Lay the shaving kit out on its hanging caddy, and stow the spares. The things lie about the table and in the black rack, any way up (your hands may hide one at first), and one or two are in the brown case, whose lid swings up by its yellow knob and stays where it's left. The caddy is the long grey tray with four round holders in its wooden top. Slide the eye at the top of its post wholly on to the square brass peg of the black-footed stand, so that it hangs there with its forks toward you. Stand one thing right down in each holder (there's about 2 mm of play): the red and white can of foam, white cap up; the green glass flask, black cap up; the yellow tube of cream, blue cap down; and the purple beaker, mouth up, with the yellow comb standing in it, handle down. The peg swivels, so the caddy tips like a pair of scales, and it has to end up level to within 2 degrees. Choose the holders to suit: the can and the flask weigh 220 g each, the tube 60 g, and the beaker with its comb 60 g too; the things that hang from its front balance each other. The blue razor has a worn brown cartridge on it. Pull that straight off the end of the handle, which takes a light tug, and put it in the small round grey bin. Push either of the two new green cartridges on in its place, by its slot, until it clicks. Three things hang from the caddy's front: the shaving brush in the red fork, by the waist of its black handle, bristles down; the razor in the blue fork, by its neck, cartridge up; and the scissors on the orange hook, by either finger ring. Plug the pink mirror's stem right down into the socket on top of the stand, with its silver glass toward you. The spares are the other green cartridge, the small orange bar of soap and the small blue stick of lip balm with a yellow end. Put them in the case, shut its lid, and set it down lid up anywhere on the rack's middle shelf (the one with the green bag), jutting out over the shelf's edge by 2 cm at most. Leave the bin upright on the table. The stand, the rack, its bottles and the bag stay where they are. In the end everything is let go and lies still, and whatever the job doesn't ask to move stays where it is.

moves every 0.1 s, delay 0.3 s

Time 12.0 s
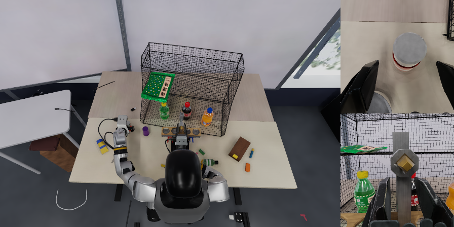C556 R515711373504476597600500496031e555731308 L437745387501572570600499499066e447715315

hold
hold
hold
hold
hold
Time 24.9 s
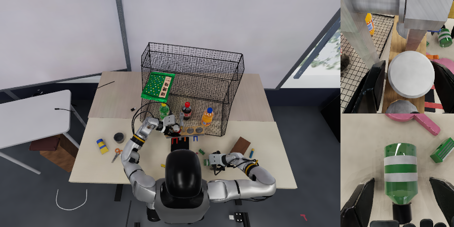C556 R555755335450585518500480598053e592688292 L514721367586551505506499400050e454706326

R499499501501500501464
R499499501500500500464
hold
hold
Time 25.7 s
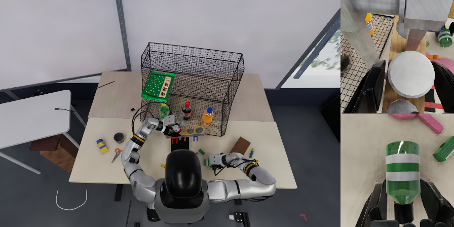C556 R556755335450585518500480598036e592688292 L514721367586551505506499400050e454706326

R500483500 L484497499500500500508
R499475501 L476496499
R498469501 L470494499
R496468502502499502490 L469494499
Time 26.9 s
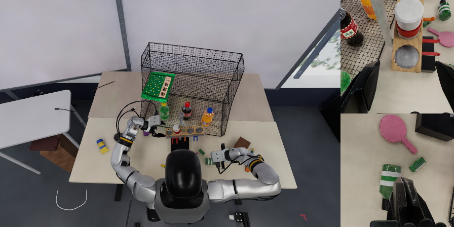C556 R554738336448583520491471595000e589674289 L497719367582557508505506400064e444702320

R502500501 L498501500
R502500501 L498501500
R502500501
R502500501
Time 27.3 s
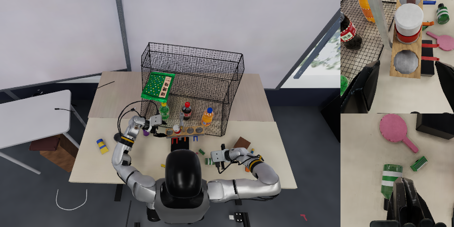C556 R554738336448583520491471595000e589674289 L496719367582557508506506400064e445702321

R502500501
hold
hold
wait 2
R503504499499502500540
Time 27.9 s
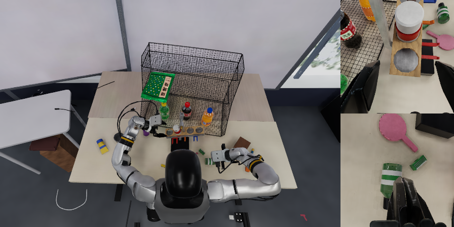C556 R555738336449583520491471595000e589674289 L496719367582557508506506400064e445702321

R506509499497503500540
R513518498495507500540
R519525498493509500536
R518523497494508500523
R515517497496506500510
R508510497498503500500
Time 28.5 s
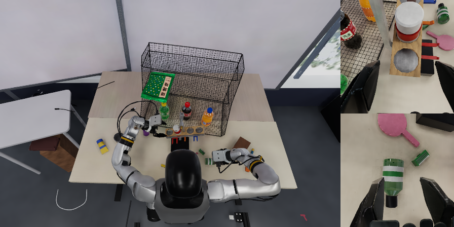C556 R558742336450584520498475597055e590676290 L496719367582556508506505400064e445702321

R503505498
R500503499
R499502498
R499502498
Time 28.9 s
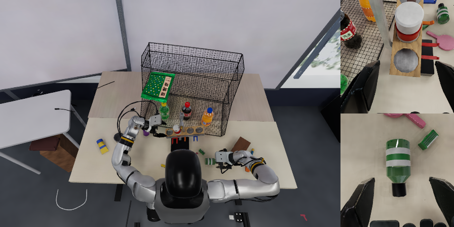C556 R562746336451585520503478598065e591679290 L496719367582556508506505400064e445702321

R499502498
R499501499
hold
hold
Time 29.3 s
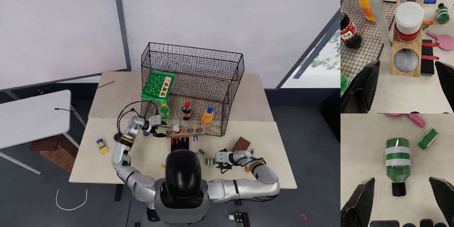C556 R562747336451585520503478598065e591679290 L496719367582556508506505400064e445702321

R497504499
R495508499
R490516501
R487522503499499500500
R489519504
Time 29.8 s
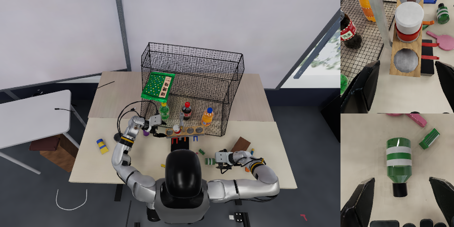C556 R561748335451585520503478598065e591681290 L496719367582556508506505400064e445702321

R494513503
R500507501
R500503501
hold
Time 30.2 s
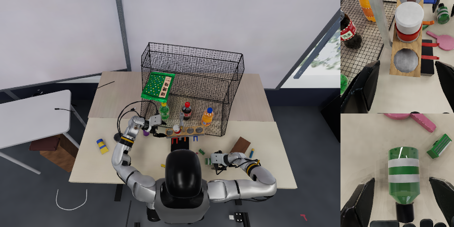C556 R557754336449584519503479598065e592687291 L496719367582556508506505400064e445702321

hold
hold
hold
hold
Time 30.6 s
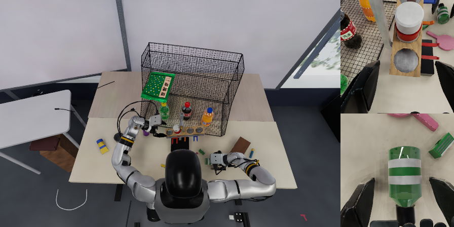C556 R557755336450584519502479598065e592688292 L496719367582556508506505400064e445702321

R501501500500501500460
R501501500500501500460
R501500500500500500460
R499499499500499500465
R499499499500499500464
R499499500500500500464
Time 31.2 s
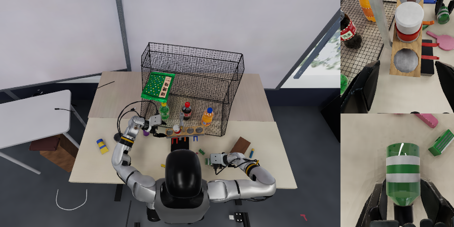C556 R557755337451585520503479598036e592688292 L496719367582556508506505400064e445702321

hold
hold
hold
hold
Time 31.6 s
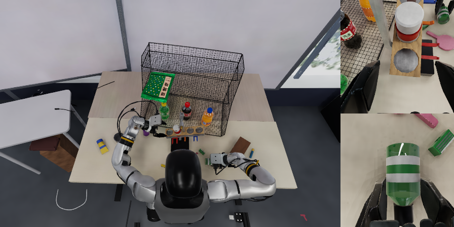C556 R557755337451585520503479598036e592688292 L496719367582556508506505400064e445702321

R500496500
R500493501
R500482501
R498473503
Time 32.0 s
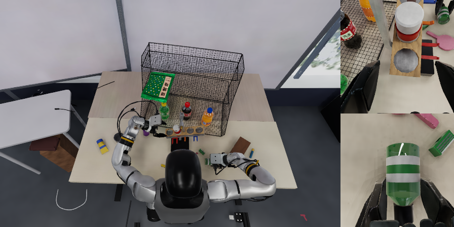C556 R557755336451585519502480598036e592687291 L496719367582556508506505400064e445702321

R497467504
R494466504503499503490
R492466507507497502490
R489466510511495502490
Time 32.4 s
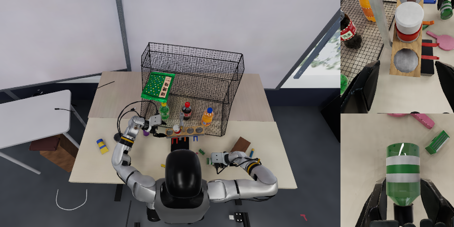C556 R558750336453586518503481598036e592683291 L496719367582556508506505400064e445702321

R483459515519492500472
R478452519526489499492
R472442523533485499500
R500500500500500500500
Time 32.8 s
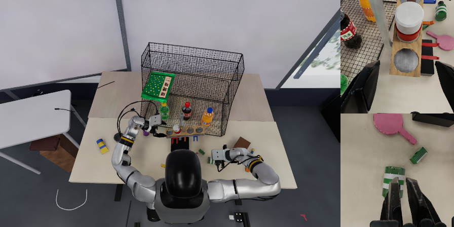C556 R556738338451584524498472596004e589674289 L496719367582556508506505400064e445702321

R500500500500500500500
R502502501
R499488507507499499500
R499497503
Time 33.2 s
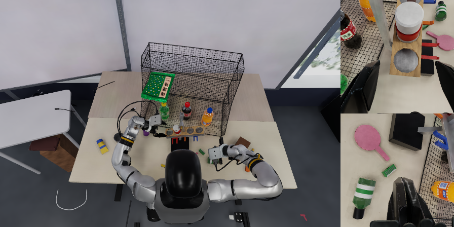C556 R551730340449580532490457590000e586667287 L496719367582556508506505400064e445702321

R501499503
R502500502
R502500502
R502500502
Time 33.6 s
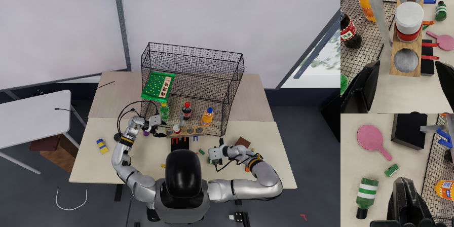C556 R550727341449578536488452587000e586667287 L496719367582556508506505400064e445702321

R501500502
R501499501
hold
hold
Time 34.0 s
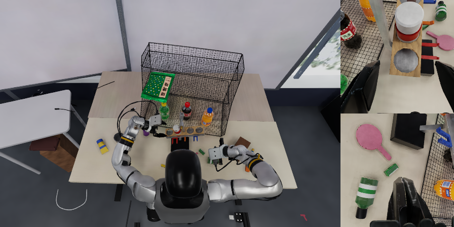C556 R551727342449578536488452587000e586667287 L496719367582556508506505400064e445702321

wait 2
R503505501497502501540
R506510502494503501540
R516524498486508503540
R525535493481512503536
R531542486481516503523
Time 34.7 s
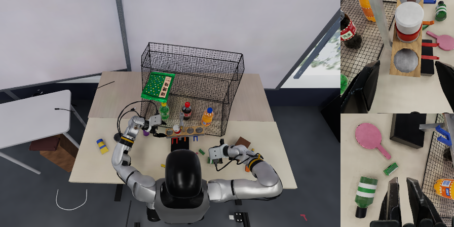C556 R551727342449578536489453588020e586668288 L496719367582556508506505400064e445702321

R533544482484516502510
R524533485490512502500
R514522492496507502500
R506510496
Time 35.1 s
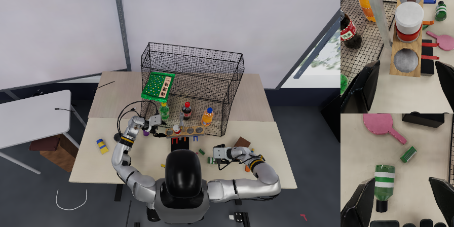C556 R559739339451583527504472596065e589674289 L496719367582556508506505400064e445702321

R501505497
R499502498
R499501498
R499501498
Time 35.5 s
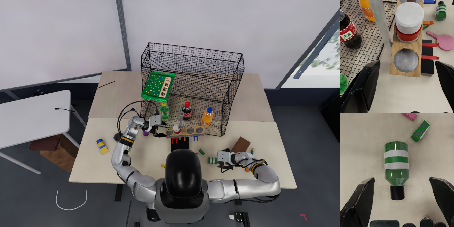C556 R565746337452584527514477596065e590677290 L496719367582556508506505400064e445702321

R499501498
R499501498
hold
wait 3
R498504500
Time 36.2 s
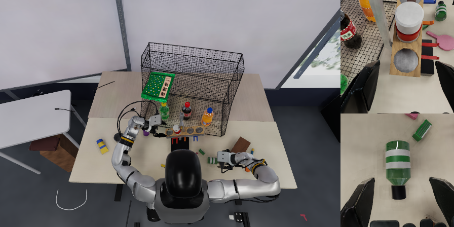C556 R565747336452584526513477597065e591678290 L496719367582556508506505400064e445702321

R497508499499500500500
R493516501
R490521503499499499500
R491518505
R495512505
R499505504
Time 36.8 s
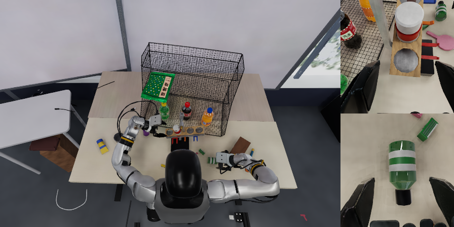C556 R562752336451584524513479597065e591681290 L496719367582556508506505400064e445702321

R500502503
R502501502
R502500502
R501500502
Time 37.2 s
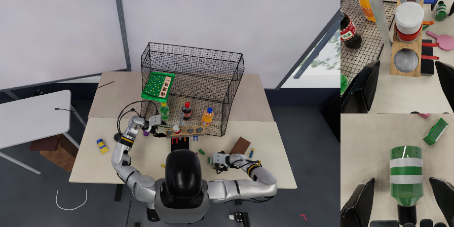C556 R560755337451584524512479597065e592686291 L496719367582556508506505400064e445702321

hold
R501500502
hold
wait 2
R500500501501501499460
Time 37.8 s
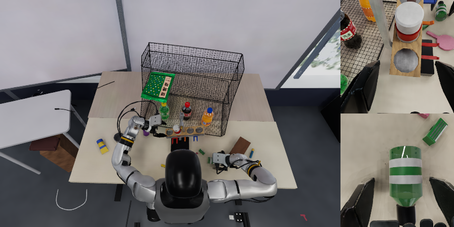C556 R560755337452584524512479597065e592686291 L496719367582556508506505400064e445702321

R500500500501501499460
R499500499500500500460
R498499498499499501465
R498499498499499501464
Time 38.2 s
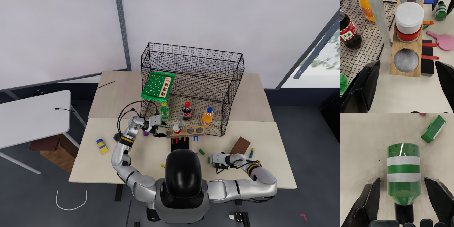C556 R561755338453585525513478597044e592686291 L496719367582556508506505400064e445702321

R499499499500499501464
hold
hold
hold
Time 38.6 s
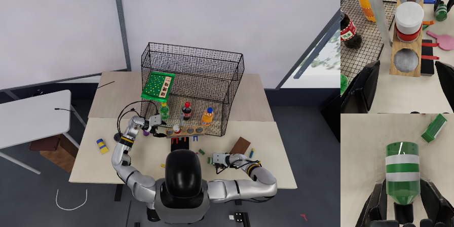C556 R561755337453585525513478597036e592686291 L496719367582556508506505400064e445702321

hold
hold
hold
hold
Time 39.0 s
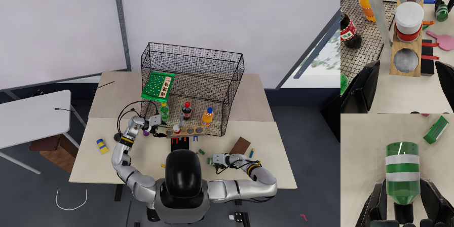C556 R561755337452585524512479597036e592686291 L496719367582556508506505400064e445702321

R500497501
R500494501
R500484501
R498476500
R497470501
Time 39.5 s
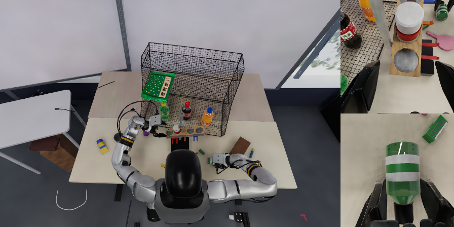C556 R561754337453585525513479597036e592684291 L496719367582556508506505400064e445702321

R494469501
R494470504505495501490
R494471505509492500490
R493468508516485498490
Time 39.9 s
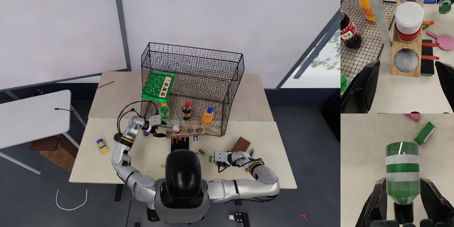C556 R562747337454585525512479597036e591678290 L496719367582556508506505400064e445702321

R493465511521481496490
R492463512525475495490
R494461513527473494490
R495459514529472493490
